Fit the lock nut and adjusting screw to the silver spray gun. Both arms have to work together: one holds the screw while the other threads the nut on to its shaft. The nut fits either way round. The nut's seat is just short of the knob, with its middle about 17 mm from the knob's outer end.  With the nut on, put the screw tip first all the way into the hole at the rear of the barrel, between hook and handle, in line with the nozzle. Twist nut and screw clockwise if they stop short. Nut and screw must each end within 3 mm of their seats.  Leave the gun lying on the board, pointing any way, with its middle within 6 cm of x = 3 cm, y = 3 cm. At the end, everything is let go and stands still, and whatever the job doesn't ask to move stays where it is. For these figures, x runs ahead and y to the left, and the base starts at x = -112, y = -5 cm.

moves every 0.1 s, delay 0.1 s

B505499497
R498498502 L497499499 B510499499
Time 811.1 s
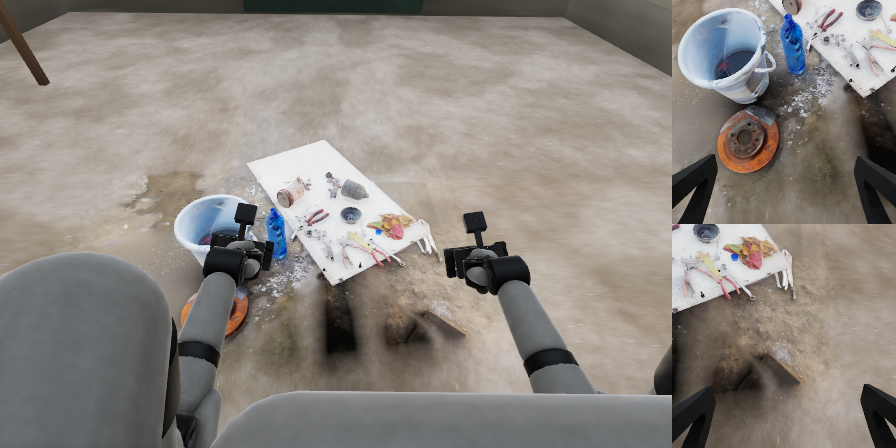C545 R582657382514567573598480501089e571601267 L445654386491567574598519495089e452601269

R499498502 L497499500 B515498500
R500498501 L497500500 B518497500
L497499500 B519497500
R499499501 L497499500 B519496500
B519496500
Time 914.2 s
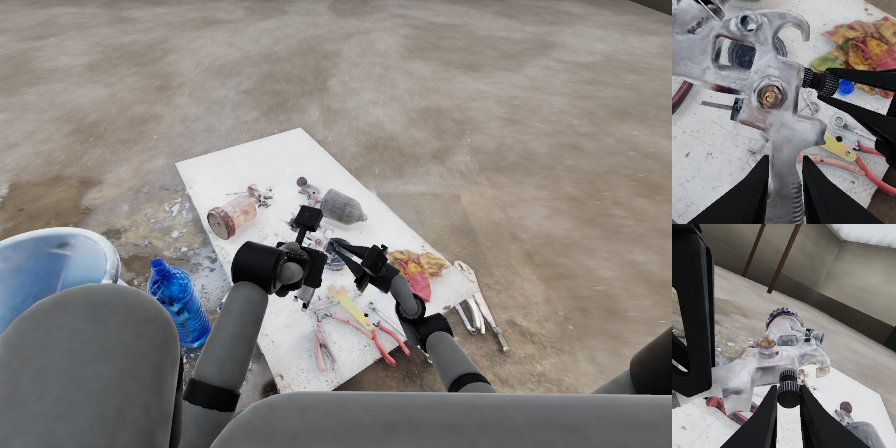C545 R500635368417486554555467577013e554606267 L491640359531575559592492462021e457607252

R499501499475496516490 L502502498
R499501499474496517490 L503502498
R499501499474495517490 L503501499
R498500498474495516490 L502501499
R498500498474495516490 L502501499
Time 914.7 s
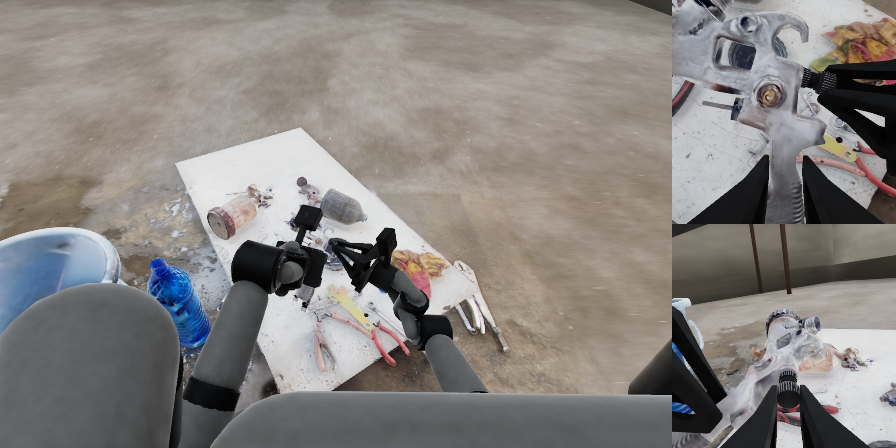C545 R500635368417487554551521583013e555609260 L491640359532575559592491461021e457607253

R498500498475495516490 L502501499
R498500499475495517490
R498499499475495517490
R498498499475495516490
R497497500475495516490
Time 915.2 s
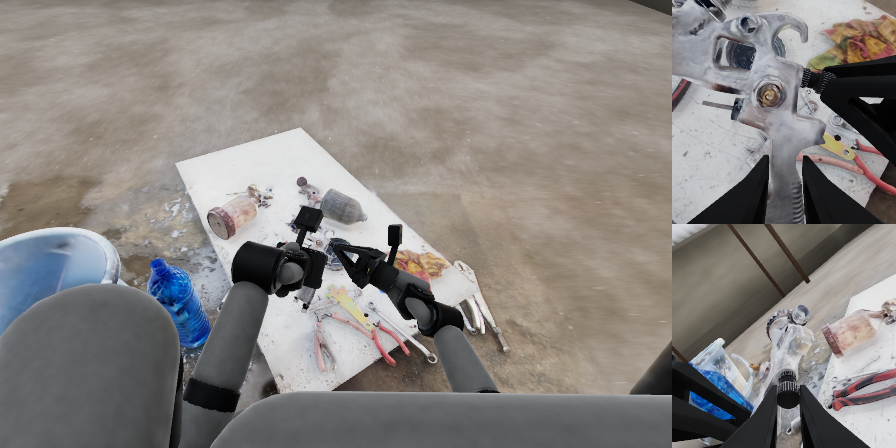C545 R501636367417487554531569565013e556609259 L492641358532575558592491461021e457607252

R496496501475495517490
R495495501474495518490 L499499502
R495494501474495518490 L499500502
R494494500486497512490 L498500502
R493492500497498506490 L497500502
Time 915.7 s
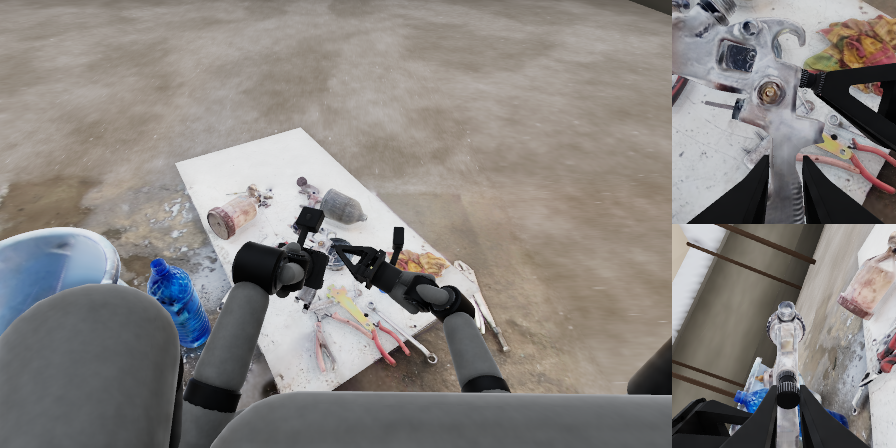C545 R502637368417489554509594532013e555608262 L492640358533575557591490461021e457608252

R493493500501499503490 L497501501
R493493499500499503490 L498501501
R493493499500499503490 L498501501
R493493499500499503490 L498501501
R494494499501498503490 L498502500
R494495499 L499502500
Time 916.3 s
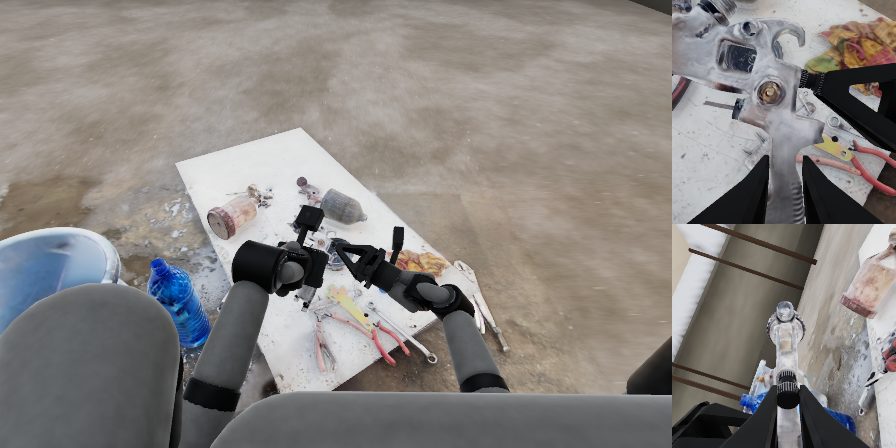C545 R501636368417488555508594532013e554608262 L492640359533575558592490461021e457607253

R495495498 L499502500
R495496498 L499503499
R495496498 L499502499
R495496498 L499502500
R495496498 L499503500
R495496498 L499503499
R495497497 L499503499
R495497497 L499503499
R495497498 L499503499
R495496498 L499503499
R495496498 L499503499
R497497498498499498490 L500503499498500497490
R499498498496499494490 L500503499495500493490
R500498499494499491490 L502503498493500489490
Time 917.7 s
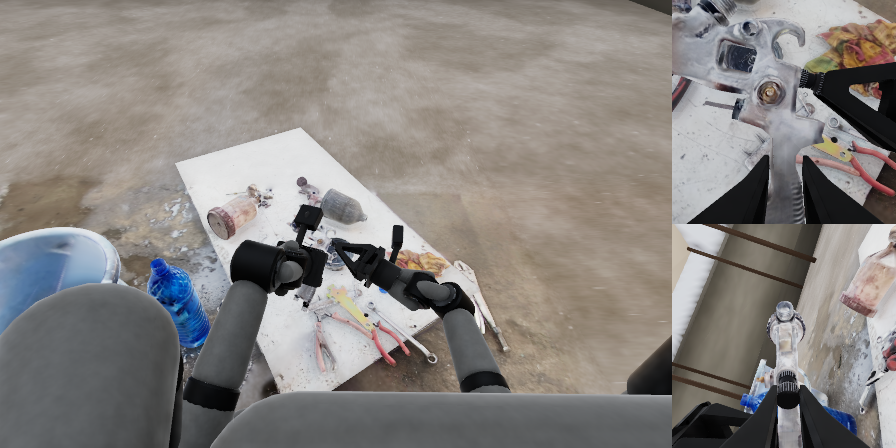C545 R501635369416493554511595530013e554608262 L492639359536574557591486461021e457607253

R501500498493500490490 L502503497491500489490
R501499498493500490490 L501504497492500490490
R501498499494500491490 L501502499493500490490
R501499499497500496490 L501503499496500494490
L500503499
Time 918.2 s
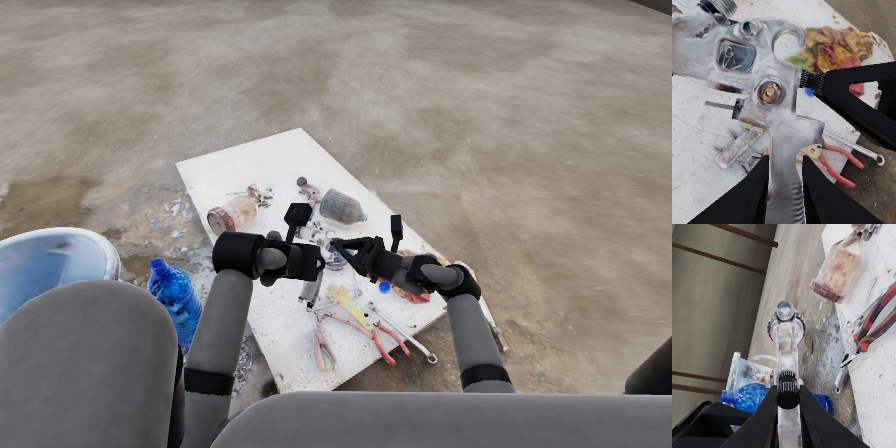C545 R501634368416511554526594520013e553608262 L493639358548572550587467463021e458607255

L499504498
L500504498
L500504498
L500504498e496499502
L499504498e496499502
L499504499
L500503499
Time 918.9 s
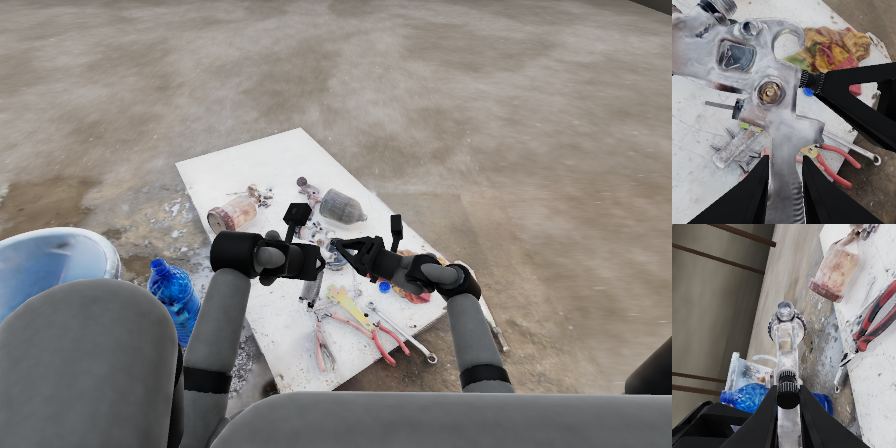C545 R501635368416511554526595520013e553608262 L493639358549572549587467463021e458607256

L499502500
L499502500
L499502500
L499502500
L499502500
L499502500
L499502500
L499502500
L499502500
R500499500500500500521 L499502500
R500499500500500500521 L499502500
R500500501500500500518 L499502500
R502504502
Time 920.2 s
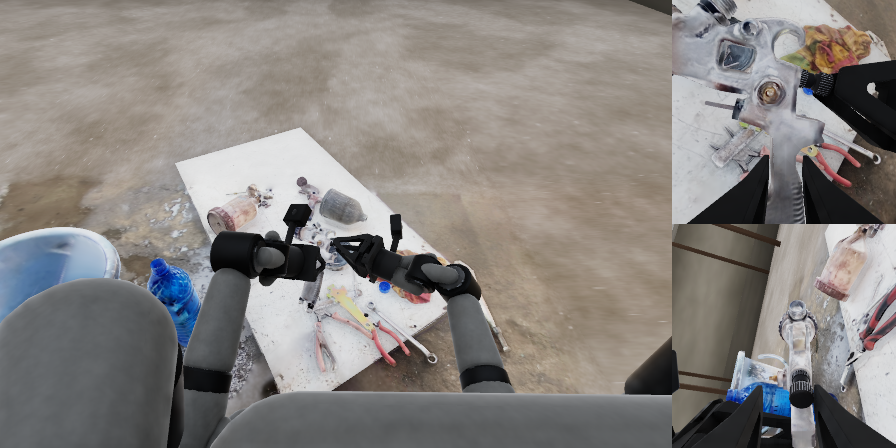C545 R501633368416509553523595520033e553608261 L493640358549573549587466464021e458607256

R503505502
R503505502
R502505501
R512504495
R522502489
R531498484
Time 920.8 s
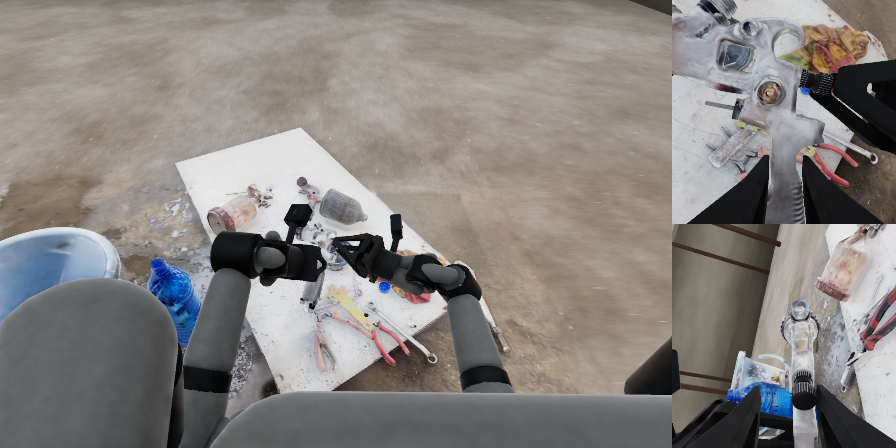C545 R503633366416510553524595521034e554609260 L494639358550572548586465463021e458607256

R536495484 L496501501
R534496487 L497501501
R534495488 L493508502498496503490
R535493489 L489515503496493504490
R531494492 L490515503496494503490e504501504
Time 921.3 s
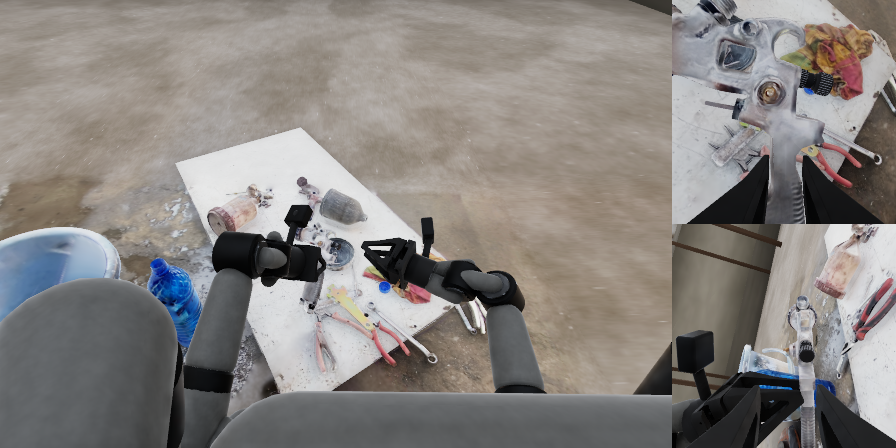C545 R519628360416509553523595521034e559610255 L492642358545575549589468467021e459607256

R524495493 L487519505495491504490e508501506
R522495493 L482525507493487507490
R516498495 L479529509493485507490
R508502497 L481529508493485507490
R502502498 L488517505495491504490
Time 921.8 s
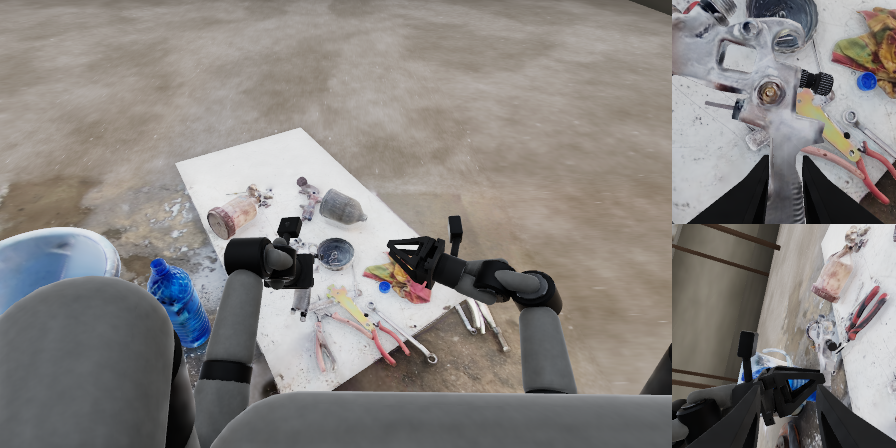C545 R528625359416510554524595520034e563610253 L483656360525585546597476490021e467608260

R502502498 L490515507496491504490
R502502498 L485521510495488506490
R502502499 L483529509494485508490
L488528506494487506490
L496518506496491504490
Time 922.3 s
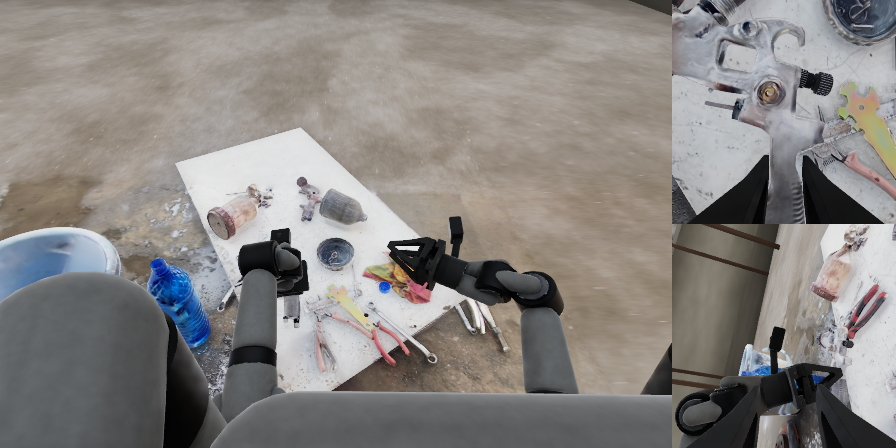C545 R528626358416510554524595520034e563610253 L476669362507591540598487512021e476607266

Re507500499 L498513506498493503490
Re507500499 L498512506498494503490e523494512
R501503501 L498514503497494503490e524494512
R500502501 L503511503498495501490
L505506504499497501490
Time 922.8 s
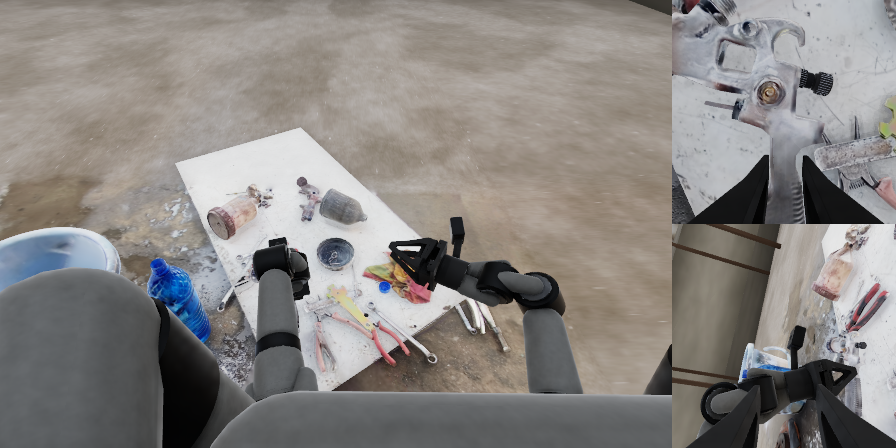C545 R528625358416510553524595520034e565610252 L474676363498593536597493523021e485604271

L501504504
L498505503e510497504
L499507501e511497504
L504508501
L505508500
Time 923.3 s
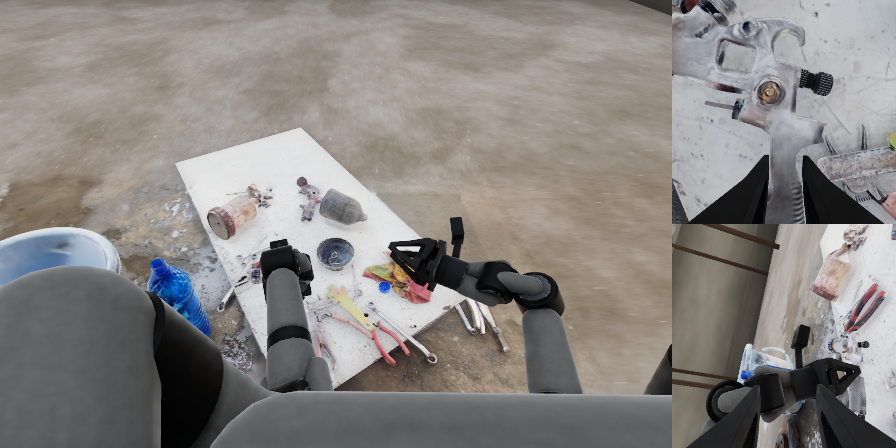C545 R528626358416510554524595520034e565610252 L474679364495593535597495524021e488603273

L502504500
hold
L501499503
L500499502
L500499502
hold
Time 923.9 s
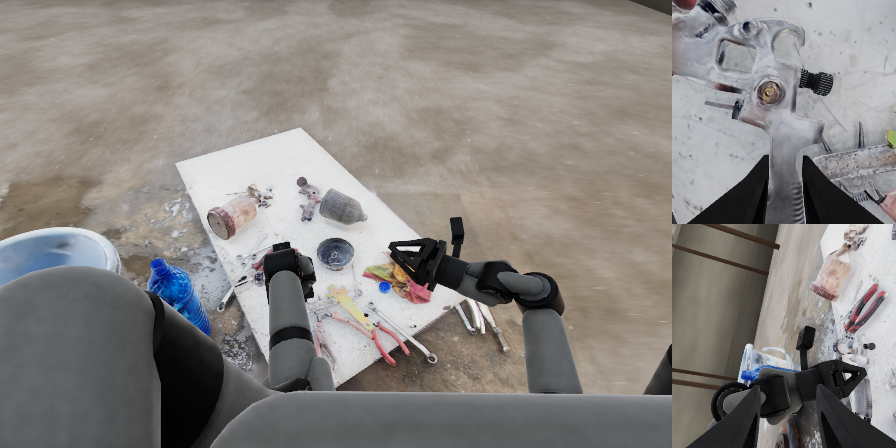C545 R528626358416510554524595520034e565610252 L474680364496594535597495524021e488602274

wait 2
L500507502
L499513502
L500514500
L501513498
L500510500
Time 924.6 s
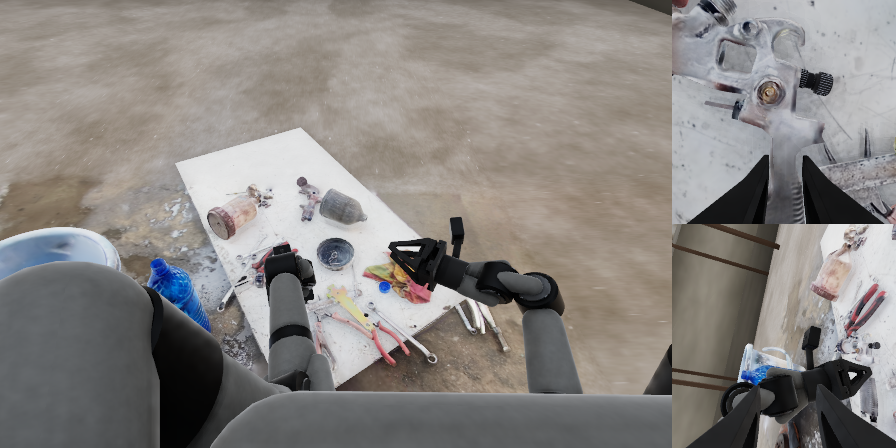C545 R528626358416510554524595520034e565610252 L474684364496593536597495524021e488601276

L500509500e504497505
L500509499e505497505
L502507498
L504508499
L502508500
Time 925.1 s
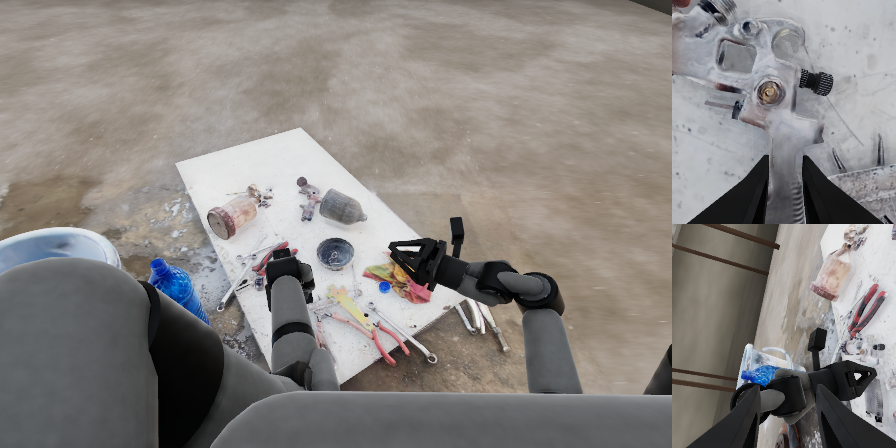C545 R528626358416510554524595520034e565610252 L474686365496593536597495524021e488600278

L501506499
L502506496
L501506496
L501505496
L502505495
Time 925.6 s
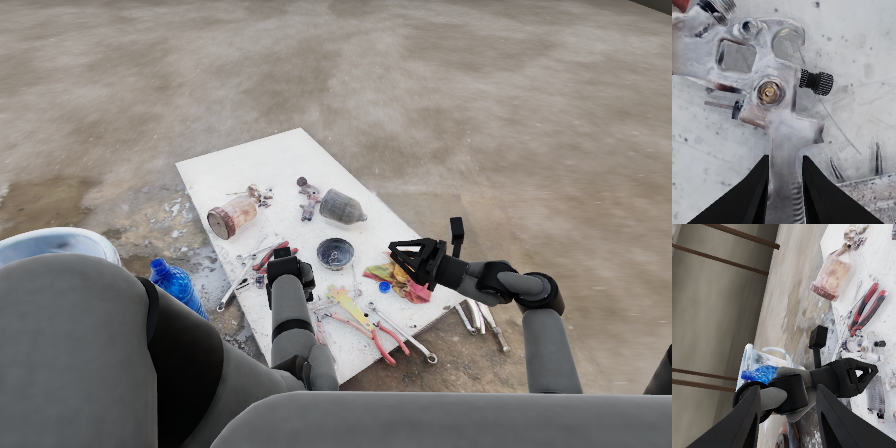C545 R528626358416510554524595520034e565610252 L474687366496593537597495524021e488600279

L502506495
L502506495
L502505495
L501504495
L501503497
L500503497
L501503498
L501502498
L501502498
L500503498
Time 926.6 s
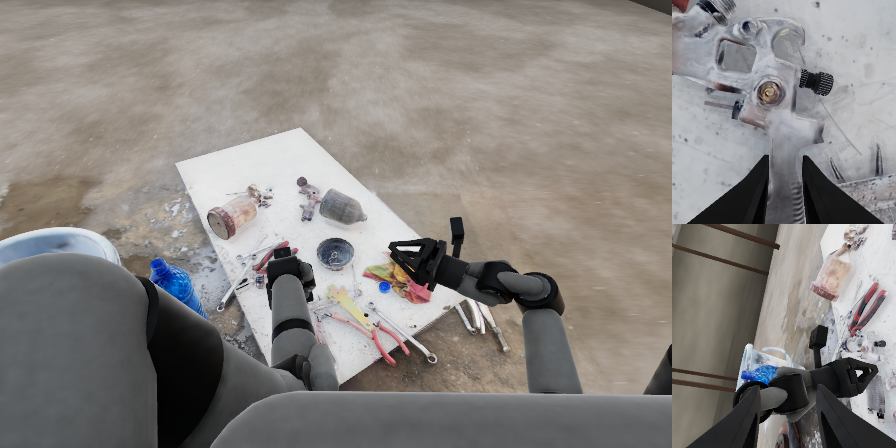C545 R528626358416510554524595520034e565610252 L473687366495593537597495524021e488599279

L500502499
L501502499
L501502500
hold
L501501499
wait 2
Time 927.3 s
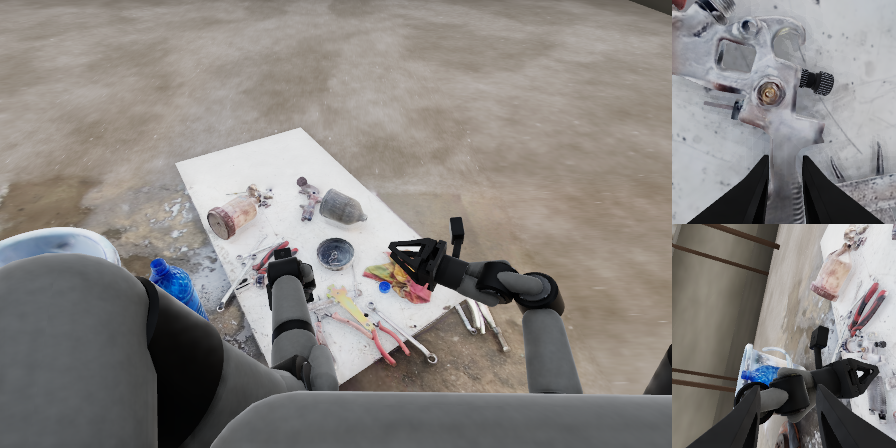C545 R528626358416510554524595520034e565610252 L474687366496593537597495524021e488600279

L500501500500500500514
L500501500500500500510
L500501500500500500509
hold
L500499502
L500499502
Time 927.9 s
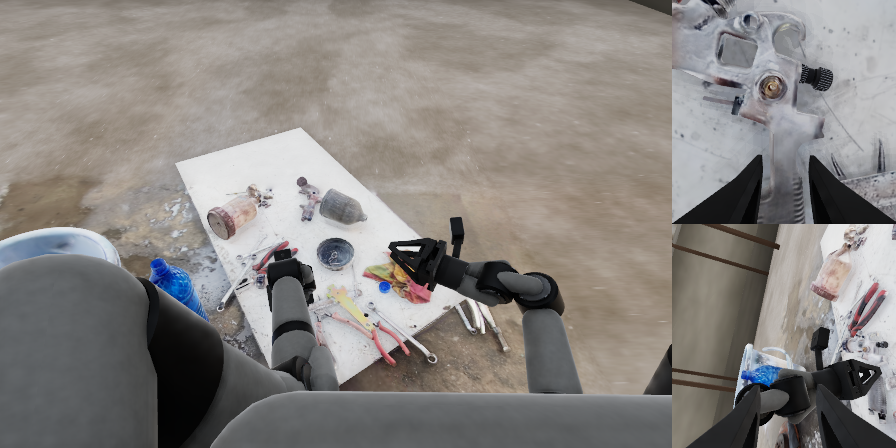C545 R528626358416510554524595520034e565610252 L474688365496593536597495524030e489600277

L499488502
L499478501
L499465498
L500458493
L500460484
L498464479
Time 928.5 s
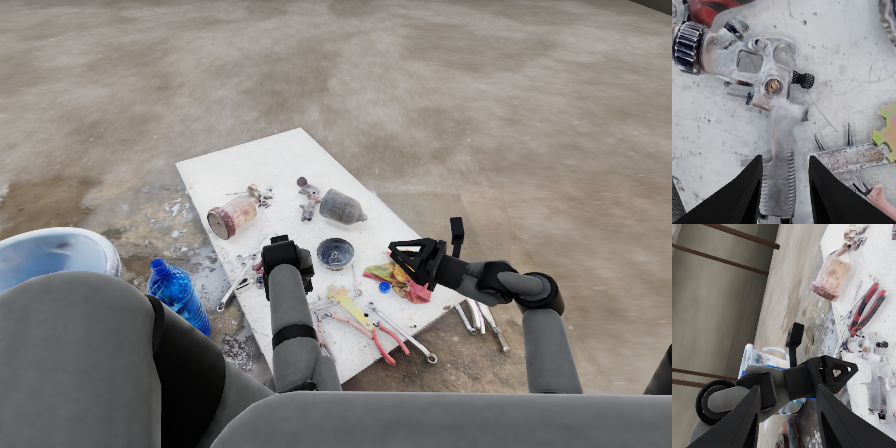C545 R528626358416510554524595520034e565610252 L475670363497593537597493524030e491603272

L497483484
L495498492
L497503497
L497502498
L497501499
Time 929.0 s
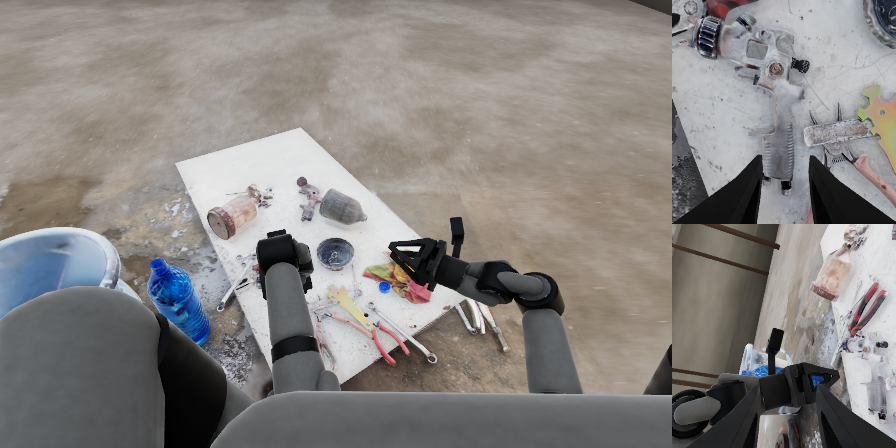C545 R528626358416510554524595520034e565610252 L475665360497593537597493524030e492605267

L497501499
L498501500
hold
hold
hold
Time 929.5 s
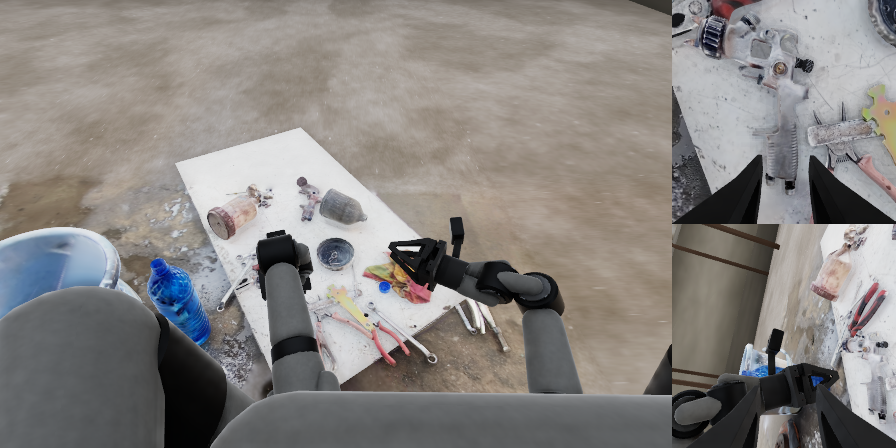C545 R528626358416510554524595520034e565610252 L474665359496593537597494525030e492605267

hold
hold
hold
hold
hold
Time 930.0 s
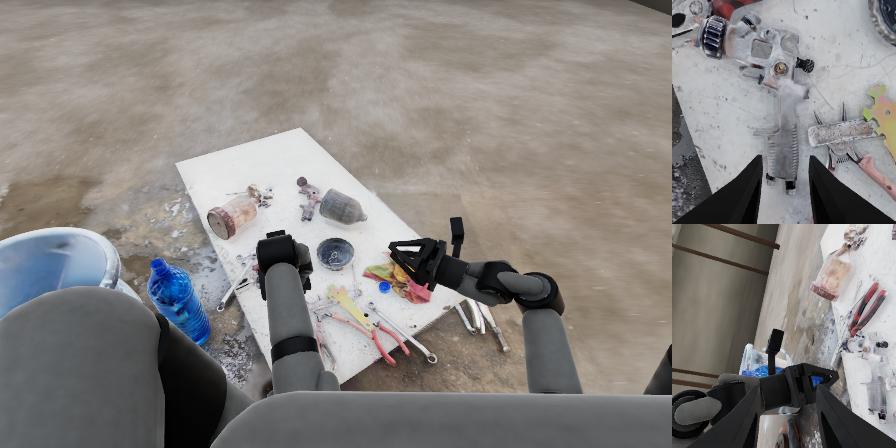C545 R528626358416510554524595520034e565610252 L474665359496593537597495525030e492605267

hold
hold
hold
hold
hold
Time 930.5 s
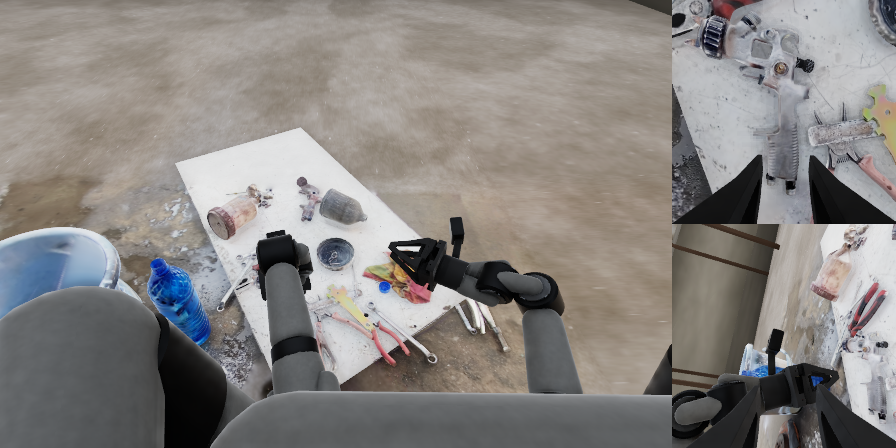C545 R528626358416510554524595520034e565610252 L474665359496593537597495525030e492605267

done
